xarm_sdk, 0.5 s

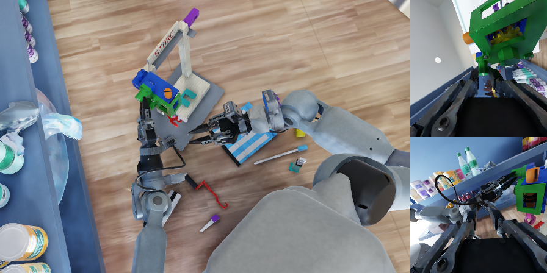R 343 -143 399, 54 82 -17, 76 -56 -33, 29. L 509 -123 411, 73 -61 31, 44 7 -89, 21. Camera 116 44 1433, 19 -20 -96, -72 -69 0
right.set_servo_cartesian([343.3, -143.1, 399.5, -117.6, -68.1, -7.3])
right.set_gripper_position(239)
left.set_servo_cartesian([509.3, -122.8, 411.4, -70.7, 19.0, -123.6])
left.set_gripper_position(178)

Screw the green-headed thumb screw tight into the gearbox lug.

right.set_servo_cartesian([343.4, -143.0, 399.6, -117.6, -68.2, -7.3])
right.set_gripper_position(244)
left.set_servo_cartesian([513.3, -122.1, 412.3, -62.9, 25.4, -120.4])
left.set_gripper_position(0)
